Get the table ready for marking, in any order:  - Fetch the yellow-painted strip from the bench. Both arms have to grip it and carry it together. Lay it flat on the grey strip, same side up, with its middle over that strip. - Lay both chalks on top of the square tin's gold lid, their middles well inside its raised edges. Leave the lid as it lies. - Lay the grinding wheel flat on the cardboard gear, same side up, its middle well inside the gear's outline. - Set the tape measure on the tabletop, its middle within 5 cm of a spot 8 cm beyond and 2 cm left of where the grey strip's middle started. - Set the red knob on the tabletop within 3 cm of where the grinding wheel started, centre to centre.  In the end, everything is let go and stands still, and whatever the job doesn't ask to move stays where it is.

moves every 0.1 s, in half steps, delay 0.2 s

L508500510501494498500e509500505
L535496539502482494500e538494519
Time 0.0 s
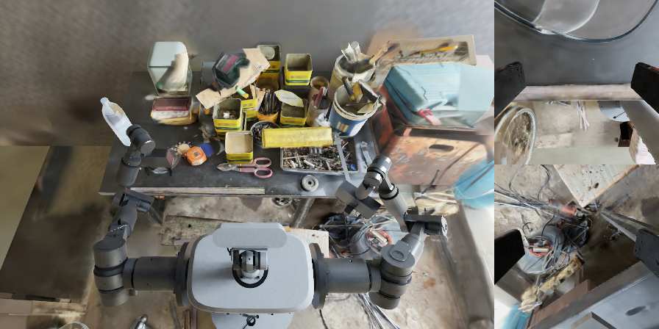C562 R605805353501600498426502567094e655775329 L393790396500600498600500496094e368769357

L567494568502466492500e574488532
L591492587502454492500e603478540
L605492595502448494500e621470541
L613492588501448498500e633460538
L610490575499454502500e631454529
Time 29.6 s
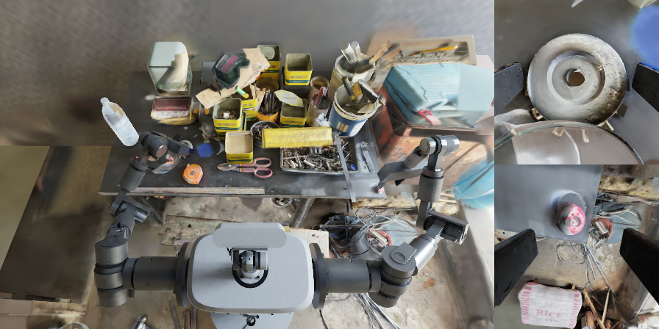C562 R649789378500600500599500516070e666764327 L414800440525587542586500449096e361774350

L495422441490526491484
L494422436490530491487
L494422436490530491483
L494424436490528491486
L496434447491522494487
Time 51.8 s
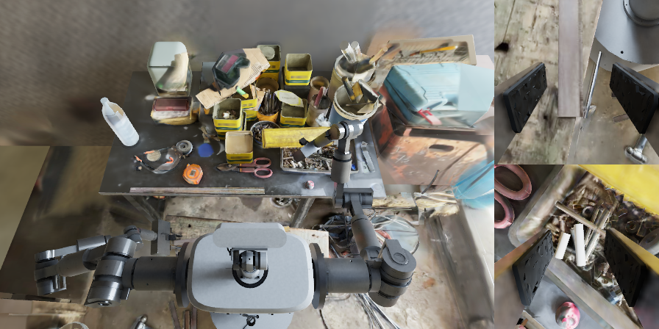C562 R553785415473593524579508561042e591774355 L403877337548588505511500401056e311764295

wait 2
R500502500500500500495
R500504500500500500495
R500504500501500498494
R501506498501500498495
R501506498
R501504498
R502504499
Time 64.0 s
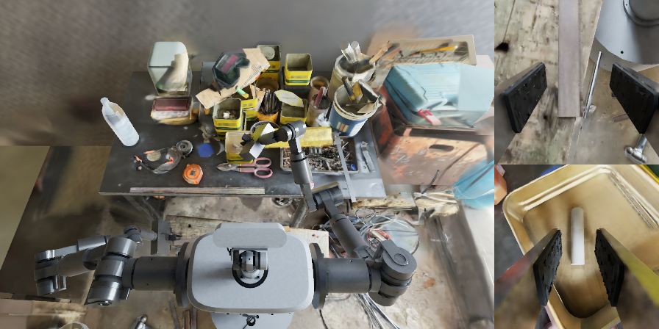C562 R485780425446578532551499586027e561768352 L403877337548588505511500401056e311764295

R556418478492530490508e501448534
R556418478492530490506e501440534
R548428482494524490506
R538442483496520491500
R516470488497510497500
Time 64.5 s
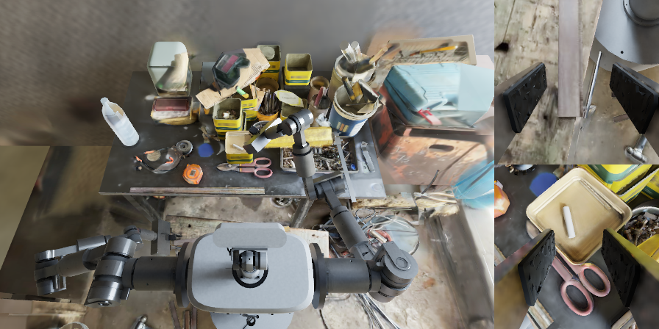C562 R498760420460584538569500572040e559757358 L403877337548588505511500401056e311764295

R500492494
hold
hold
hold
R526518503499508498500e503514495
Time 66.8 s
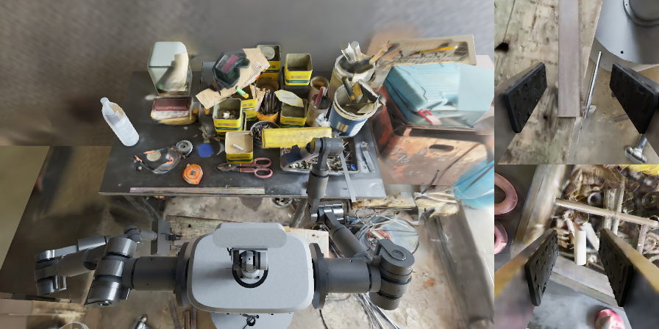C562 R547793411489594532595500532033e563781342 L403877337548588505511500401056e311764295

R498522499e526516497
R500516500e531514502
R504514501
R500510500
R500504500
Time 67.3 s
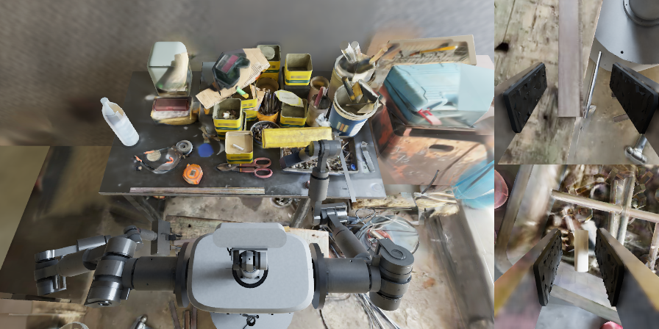C562 R547798411489594533595500532027e567784341 L403877337548588505511500401056e311764295

R500502500500500500495e515502504
R500500500500500500495e515502504
R502500501500500500492
R500500500500500500492
R501502498500500500492
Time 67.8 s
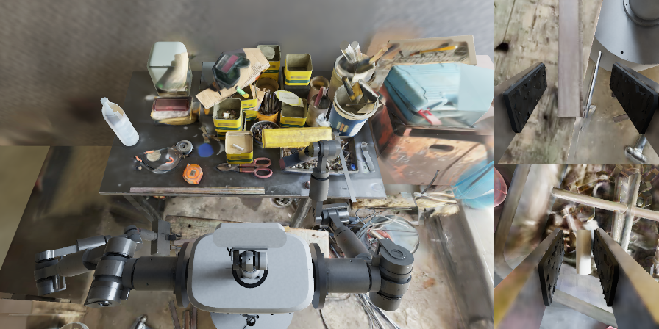C562 R546799411489594533595500532022e569785341 L403877337548588505511500401056e311764295

R500500500500500500493
R500500500500500500494
R500500500500500500495
R500500500500500500495
R500500500500500500495
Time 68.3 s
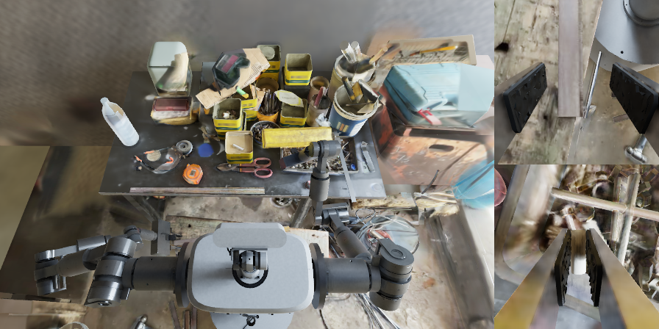C562 R546799411489594533595500533011e569785341 L403877337548588505511500401056e311764295

R500500500500500500495
R491480502502498501506
R482462504504498501500
R453446512511494505500
R427438518515490506500
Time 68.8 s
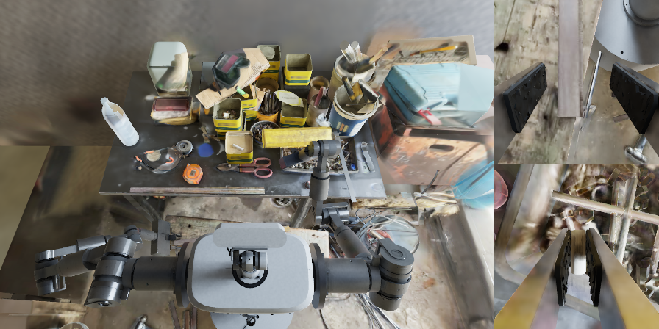C562 R546797412489594533594500533011e568784342 L403877337548588505511500401056e311764295

R416434519517490507500e476470518
R416432519517490507500e482470520
R418434519517488507500
R419434517517490507500
R430444514515492506500
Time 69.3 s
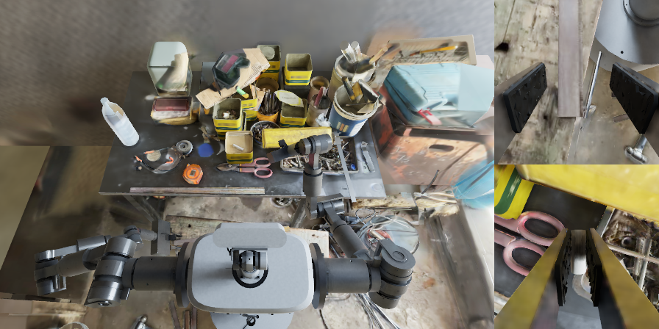C562 R528781416481588544592500540011e562777346 L403877337548588505511500401056e311764295

R443454512511492505500e494478515
R469476506506496502500e507486514
R493492502
hold
hold
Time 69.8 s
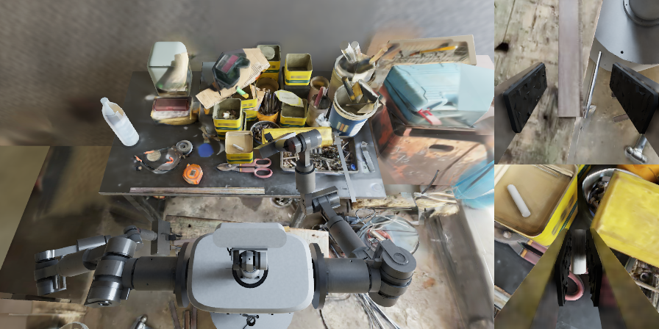C562 R513769419474582551589499547011e557770349 L403877337548588505511500401056e311764295

hold
R485500510502498501500e499498502
R447502535505496503500e494488507
R408506556507494504500e486476513
R390510563507494504500e483468516
R398514555507496504500e484470514
R434510536505498503500e489480509
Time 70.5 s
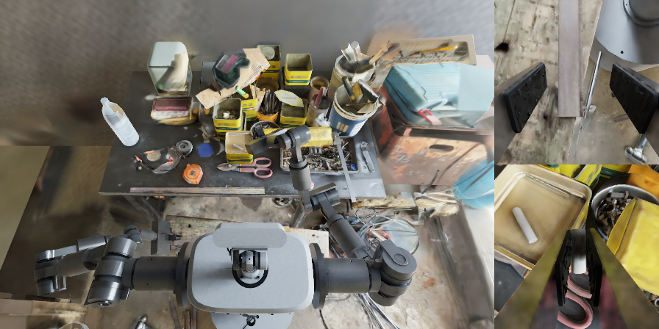C562 R501771428472580553588499548011e557768350 L403877337548588505511500401056e311764295

R474504514e495492503
R495500503
hold
hold
hold
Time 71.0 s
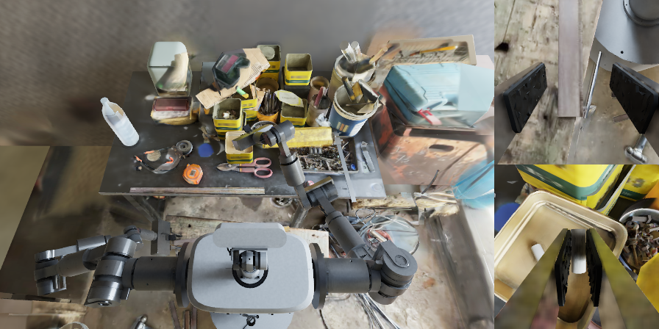C562 R490773434470578555587499549011e555765351 L403877337548588505511500401056e311764295

R501512498
R501524498
R500522500
R500522500
R500526500
R500522500e514508502
R500518500e515506504
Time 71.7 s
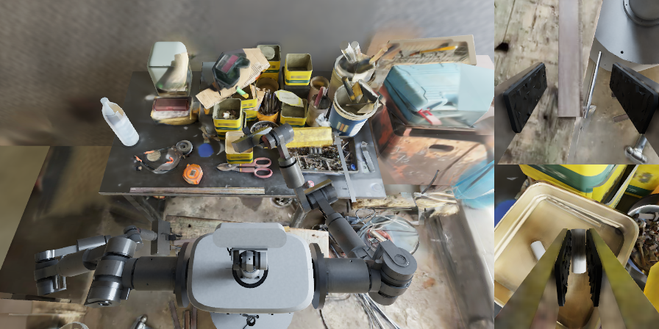C562 R489778433469577555587500549011e555767350 L403877337548588505511500401056e311764295

R502520501
R500512500500500500516
R500504500500500500516
R500500500500500500506
hold
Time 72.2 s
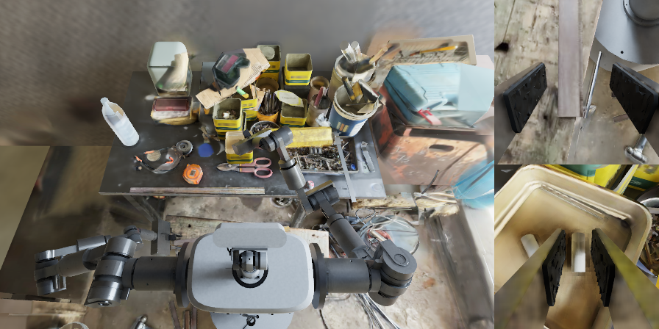C562 R489781433469577555587499549024e557769350 L403877337548588505511500401056e311764295

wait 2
R501480498
R501462496
R504450476508488500510
R508448456515478500510
R507450444516474500514
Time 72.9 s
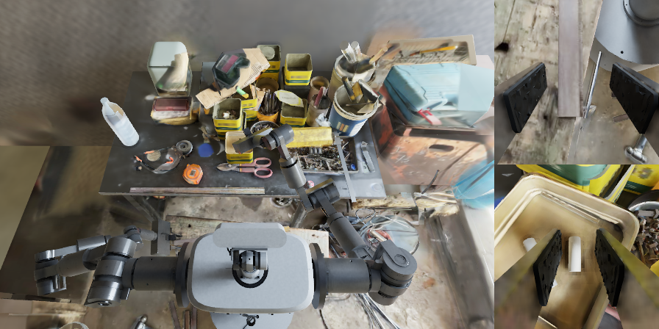C562 R489776433468576556586499550030e558768351 L403877337548588505511500401056e311764295

R513450443516474500511
R511460451515480500510
R509468461512484501507
R503484480506492500500e517504505
R501496496e511498505
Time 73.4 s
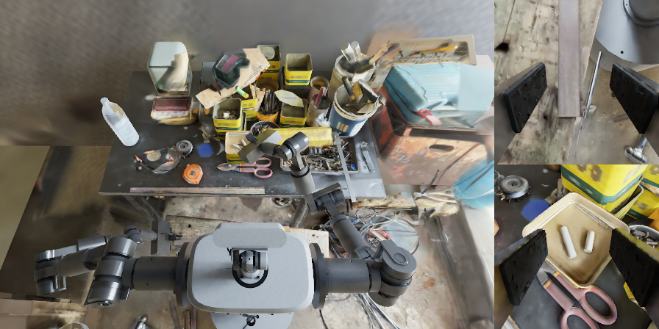C562 R491763419456568559574491566053e563772350 L403877337548588505511500401056e311764295

hold
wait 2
R500506494500498500500e502506494
R496522478498492499500e495522480
R491544456496486501500e488542460
R487562434493482502500e483558440
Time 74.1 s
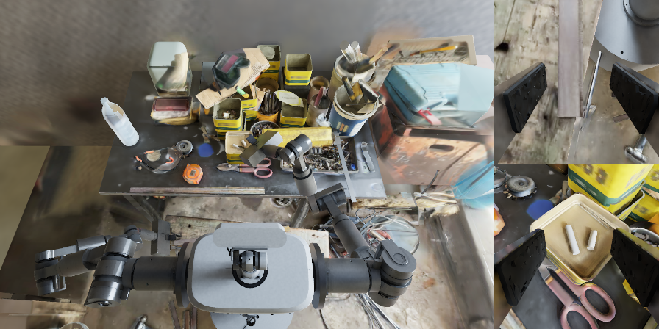C562 R492763417454567558572489569054e565775349 L403877337548588505511500401056e311764295

R486576415491476502500e476568419
R489582402491474502500e471572399
R492586390491474504500e468572381
R499586382490474506500e468568367
R507582375492476508500e467558354
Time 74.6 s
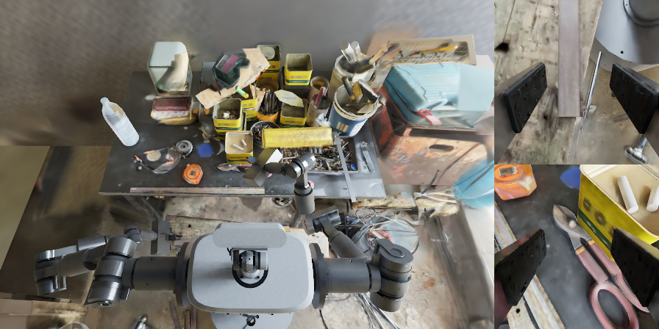C562 R489783394442570542554494584054e559791326 L403877337548588505511500401056e311764295

R511576375492478508500e466546348
R517572374492482506500e466530348
R520562379494486507500e468516350
R525556385495488505500e472504360
R526548395495490505500e474492375
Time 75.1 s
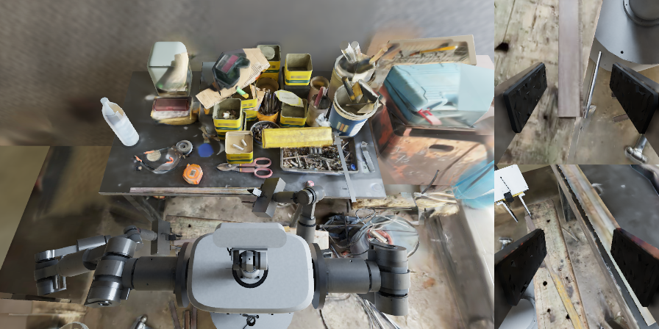C562 R493800366433568527538501592054e552802293 L403877337548588505511500401056e311764295

R523540407495492503500e477486392
R521530423496494501500e482484414
R518520443e485484440
R509512465498498501500e491490464
R504504486e497496489
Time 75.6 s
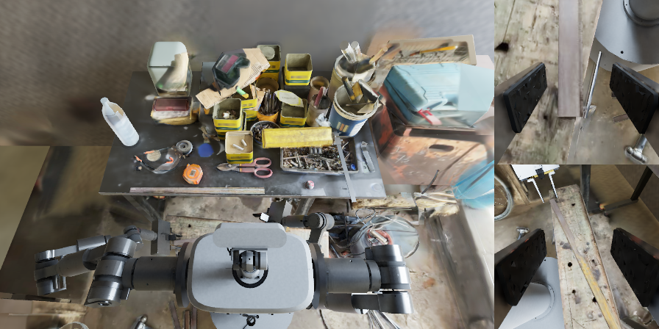C562 R499811342429568520530504595054e546801265 L403877337548588505511500401056e311764295

hold
hold
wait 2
R504520507500498494500e501502504
R521570522501494482500e509508513
R548632536501488465500e520514520
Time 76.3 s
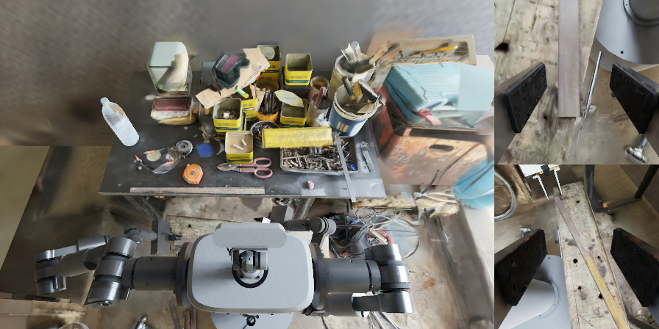C562 R500812339429568518529505595054e545800261 L403877337548588505511500401055e311764295

R576678539500480452500e527520530
R601700533499470444500e533522538
R618696522497464441500e535520540
R621670512496462445500e532518536
R605628503495468457500e525514530
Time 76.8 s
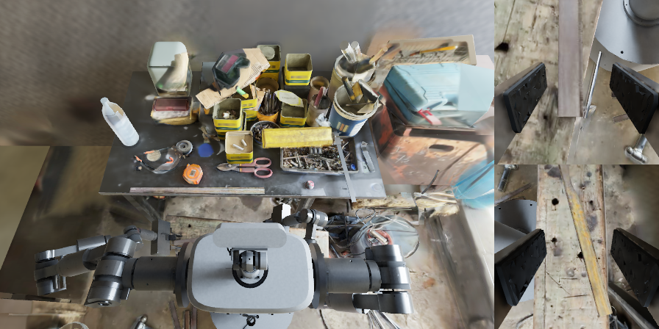C562 R517852347457590507510497599054e550803267 L403877337548588505511500401055e311764295

R568574500495480474500e516508519
R527526501499492489500e506502508
R506504502
hold
hold
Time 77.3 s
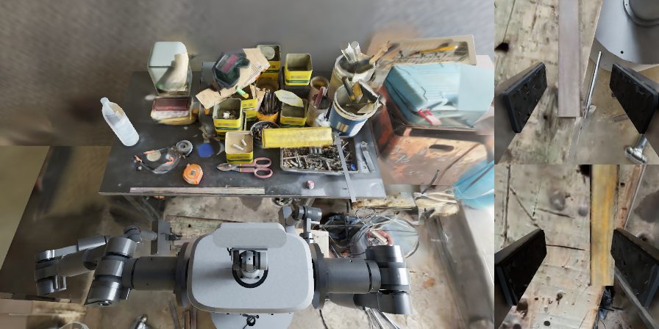C562 R534875348481598498490500599054e555806273 L403877337548588505511500401055e311765295

hold
R504508509 L501510504
R503516519 L499518510
R502514515e538516521 L502512509
R501512513500500500494e548520521 L502512507500500500492
R506516516500500500494 L502516507500502500492e511522489
R504514516 L502516507e512524485
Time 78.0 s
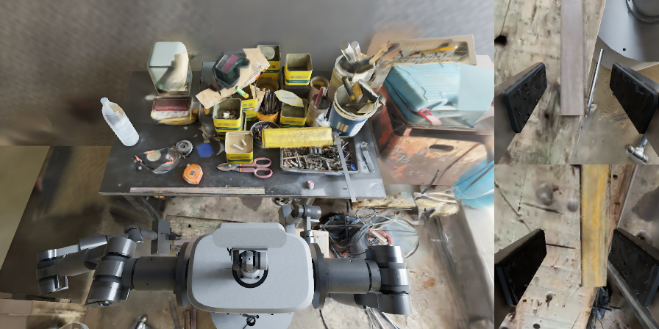C562 R535878351482598499489499599053e559807275 L403880338547588505511500401053e312766295

R501514513 L501512502
R501514513e534512520 L499510502
R501512511e540512521 L499510502
R504514507 L502510501
R501514502 L502512501e509516488
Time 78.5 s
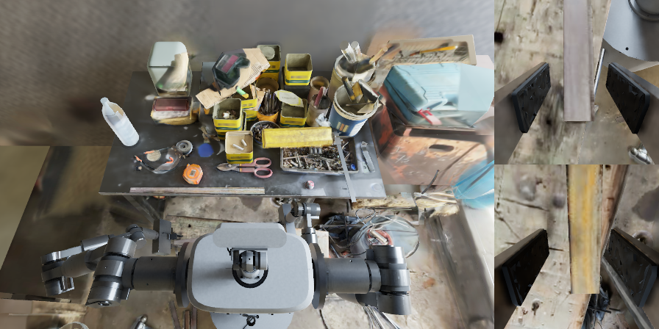C562 R536882354482598498489500599050e565810279 L403883339547588504510500400049e314770294

R500510500 L502508501e508516486
R498506499e517504507 L504504501
R498504499e517504507
R502504501 L502502501
R500504500 L500502500
